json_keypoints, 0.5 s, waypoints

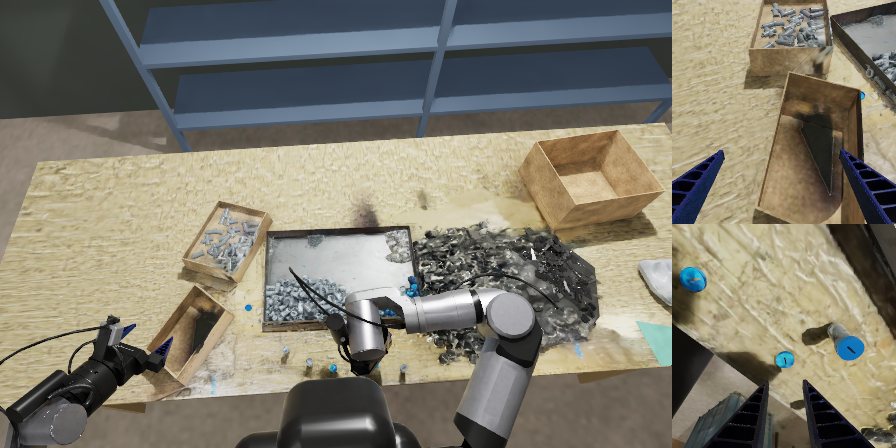R 241 -125 45, -6 -7 -100, 75 -66 0, 31. L 335 414 133, 74 -32 -59, -38 -93 2, 103. Camera 62 -37 1105, 48 -1 -88, -7 -100 -2
{"right": {"points": [247.5, -116.4, 164.1, 221.4, -107.9, 44.5, 259.8, -142.1, 44.7]}, "left": {"points": [246.4, 451.7, 204.0, 311.9, 356.8, 134.0, 358.7, 470.8, 131.7]}}

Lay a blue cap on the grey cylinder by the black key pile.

{"right": {"points": [248.9, -117.6, 131.9, 222.6, -108.7, 12.2, 261.7, -143.6, 12.5]}, "left": {"points": [246.4, 451.7, 204.0, 311.9, 356.7, 134.0, 358.7, 470.9, 131.7]}}
